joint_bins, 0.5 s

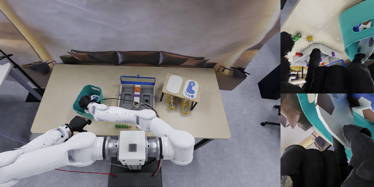R joints -40 -116 2 -50 -86 9 19, 406 364 160, 35 12 -93, -66 -67 -34, 4, tips -33 -143 189, -14 -145 185, -42 -128 96, -29 -131 86, -8 -124 84. L joints 46 30 11 -126 46 -10 38, 206 332 180, -12 -40 -91, 96 -28 -1, 39, tips -22 127 203, -14 172 189, -28 134 93, -16 135 89, 2 128 78. Camera -147 -24 1279, 49 -2 -87, -2 -100 1

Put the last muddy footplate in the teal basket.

127 128 127 130 127 129 125 98 118 142 134 120 115 137 128 128 128 128 128 128 128 128 128 128 128 128 128 128 128 128 101 128 128 128 128 128 128 128 128 128 128 128 128 128 128 128
